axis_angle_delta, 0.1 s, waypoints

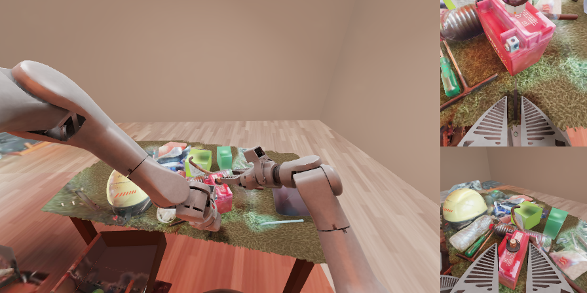R 446 -19 193, 62 56 -54, 67 -74 0, 59. L 338 53 33, 44 -9 -89, -21 -98 0, 24. Base. Camera -113 25 660, 86 -1 -51, -1 -100 0

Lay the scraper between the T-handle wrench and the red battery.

right position: 0.1 0.0 0.0; rotation: -0.17 -0.69 -0.70 0.3; gripper: 6.0
left position: -0.2 0.0 -0.8; rotation: 0.57 -0.46 0.68 0.4; gripper: 2.4
base: -0.1 0.1 0.0
